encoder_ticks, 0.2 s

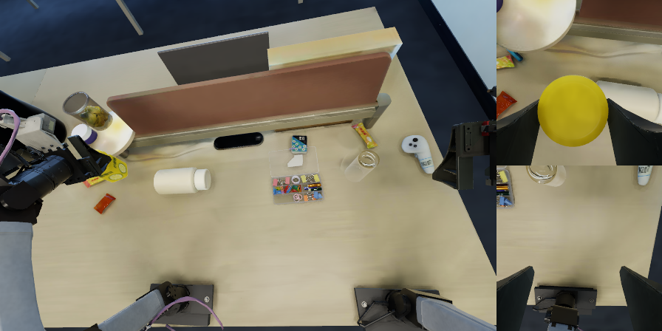R joints -11 85 110 -88 -7 -11, 273 -348 315, 46 3 -89, 4 -100 -2, 87. L joints 30 82 86 -41 16 12, 363 469 289, 79 13 -60, 17 -99 1, 65. Camera 149 -11 715, 37 14 -92, -1 -99 -15
1928,3020,3298,1049,1973,1923,87,2384,2986,3023,1578,2232,2183,65

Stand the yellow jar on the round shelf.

1928,3020,3298,1049,1973,1923,86,2444,3108,3186,1576,2153,2123,49
